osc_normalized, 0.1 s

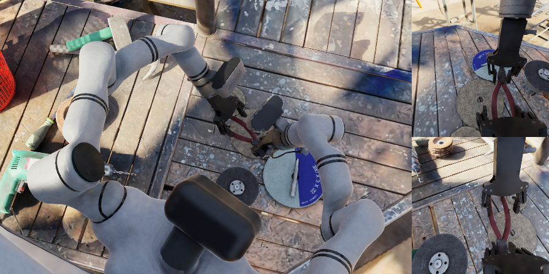R 386 49 93, 1 38 -92, 100 -6 -1, 33. L 399 136 98, 2 -57 -82, -100 -4 0, 63. Camera -74 -106 1360, 29 21 -93, 58 -81 0

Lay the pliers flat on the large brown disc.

[0.000, 0.000, 0.000, 0.000, 0.000, 0.000, 1.00, 0.000, 0.000, 0.000, 0.000, 0.000, 0.000, -1.00]
